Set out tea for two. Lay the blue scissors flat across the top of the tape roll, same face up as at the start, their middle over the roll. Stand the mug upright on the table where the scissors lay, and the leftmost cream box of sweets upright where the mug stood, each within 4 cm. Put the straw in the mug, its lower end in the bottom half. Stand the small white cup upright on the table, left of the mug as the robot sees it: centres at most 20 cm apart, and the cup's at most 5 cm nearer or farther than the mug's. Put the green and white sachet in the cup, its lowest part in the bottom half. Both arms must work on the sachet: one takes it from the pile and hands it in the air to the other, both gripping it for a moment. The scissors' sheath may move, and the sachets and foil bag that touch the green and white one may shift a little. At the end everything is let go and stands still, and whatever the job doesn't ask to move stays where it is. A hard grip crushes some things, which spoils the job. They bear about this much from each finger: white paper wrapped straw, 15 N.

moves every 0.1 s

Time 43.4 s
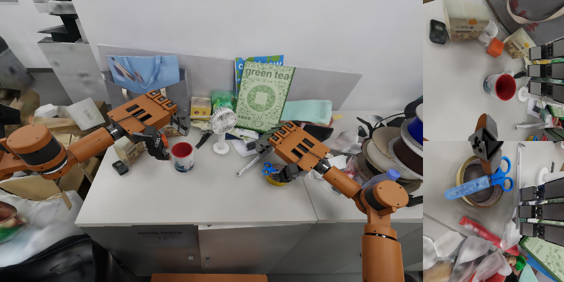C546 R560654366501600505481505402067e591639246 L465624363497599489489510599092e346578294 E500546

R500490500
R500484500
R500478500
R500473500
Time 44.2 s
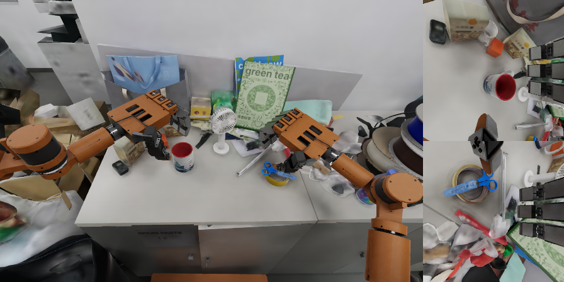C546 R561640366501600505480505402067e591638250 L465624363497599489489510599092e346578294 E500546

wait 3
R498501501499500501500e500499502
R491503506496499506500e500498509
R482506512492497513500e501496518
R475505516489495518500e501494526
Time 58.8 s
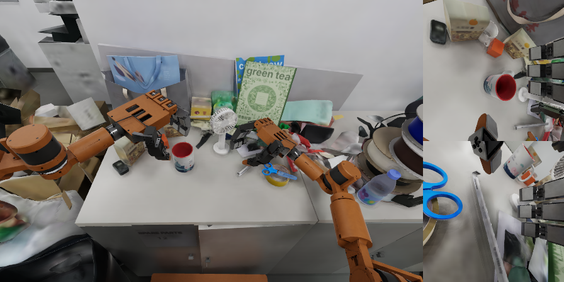C546 R534653377450581469502466406067e589632269 L465624363497599489489510599092e346578294 E500546

R498500499
R498499499
R497499498
R497500498
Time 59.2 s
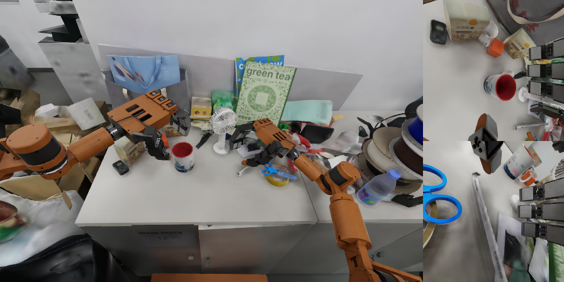C546 R533653376450581469502466406067e588632269 L465624363497599489489510599092e346578294 E500546

R498500498
R498499499
hold
hold
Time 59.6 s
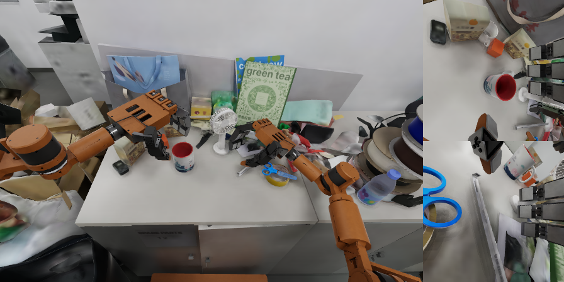C546 R533653376450581469502466406067e588632268 L465624363497599489489510599092e346578294 E500546

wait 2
R500495500
R501491500
R503491502
R506492504
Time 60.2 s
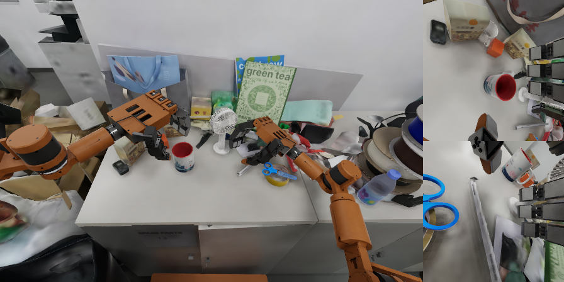C546 R533650376450581469503465406067e588632268 L465624363497599489489510599092e346578294 E500546

R507496505
R506498505
R506499505
R506499504
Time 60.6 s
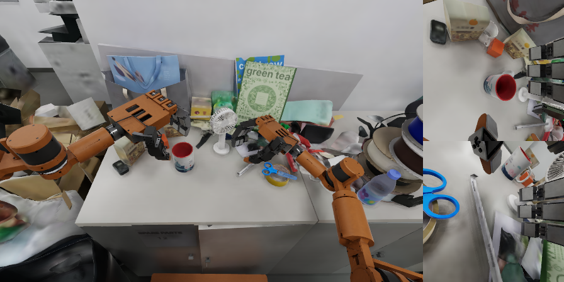C546 R536650378450581468503465406067e590632270 L465624363497599489489510599092e346578294 E500546

R504499503
R504499503
R504499503
R504499503
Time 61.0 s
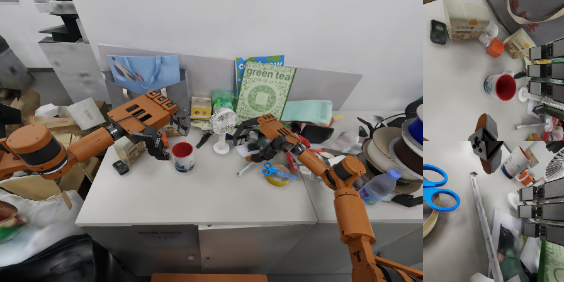C546 R537650379450581468503465406067e591631271 L465624363497599489489510599092e346578294 E500546

R503499503
R503499503
R503499502
R502500502
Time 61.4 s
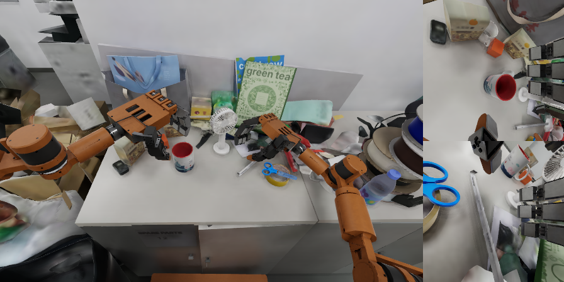C546 R539649380450581468503465406067e592631272 L465624363497599489489510599092e346578294 E500546

R502499502
R502499501
R501500501
R501501501
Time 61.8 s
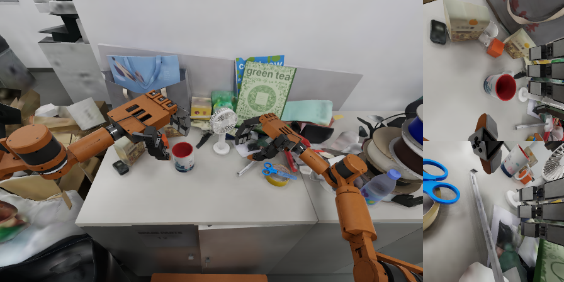C546 R539650381450581468503465406067e592631273 L465624363497599489489510599092e346578294 E500546

R501502501
R501502501
R501501501
R501501501
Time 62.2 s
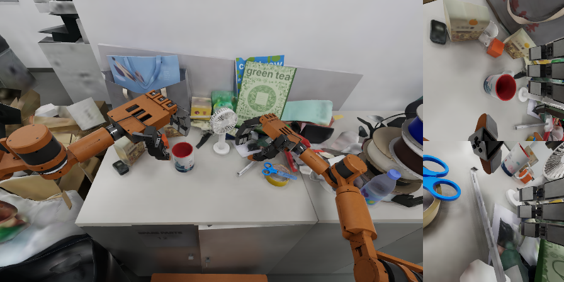C546 R540650381450581468503465406067e592630274 L465624363497599489489510599092e346578294 E500546

R500502500
R500502500
hold
hold
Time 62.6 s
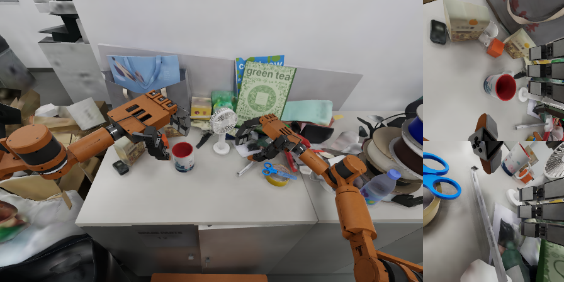C546 R540651381450581468503465406067e592630274 L465624363497599489489510599092e346578294 E500546

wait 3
R500501500
R500502500
R500502500
R500503500
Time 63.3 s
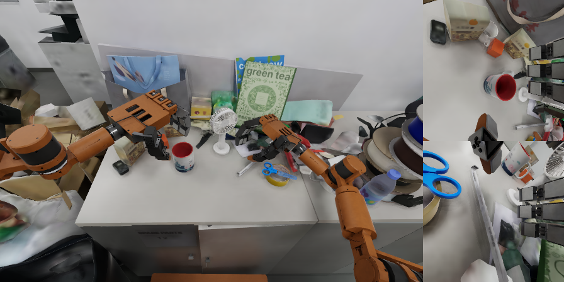C546 R540651381450581469503465406067e593630274 L465624363497599489489510599092e346578294 E500546

R500503500
R500502500
R500502500
R500503500
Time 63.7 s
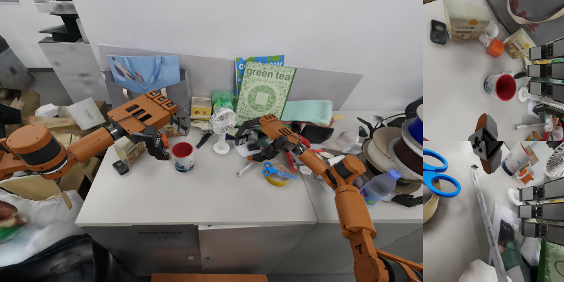C546 R539652381450581469503466406067e593630275 L465624363497599489489510599092e346578294 E500546

R500503500
R500503500
R500503500
R500503500
